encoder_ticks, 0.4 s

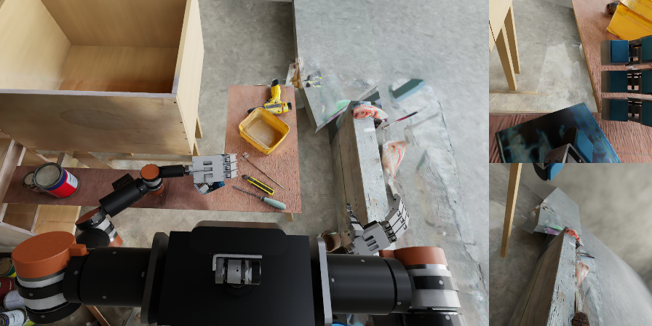R joints 87 -86 30 68 -98 -129 -29, 287 -477 64, 80 1 -60, -1 100 1, 142, tips -102 -34 149, -164 -201 127, -135 -219 125, -105 -237 123. L joints 45 82 -25 -60 46 -33 -50, 434 106 17, 51 11 -85, 54 -81 22, 27, tips -98 72 131, -95 109 132, -68 123 129, -40 134 121. Camera -39 -4 1111, 44 0 -90, 3 -100 2
3033,1071,2395,2816,938,584,1715,142,-102,-34,149,-164,-201,127,-135,-219,125,-105,-237,123,2564,2982,1762,1367,2569,1670,1477,27,-98,72,131,-95,109,132,-68,123,129,-40,134,121

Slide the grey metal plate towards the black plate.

3033,1071,2395,2816,938,584,1715,142,-102,-34,149,-164,-200,127,-135,-219,125,-105,-237,123,2580,2936,1750,1327,2574,1658,1470,31,-99,72,131,-95,109,131,-68,123,129,-40,134,121
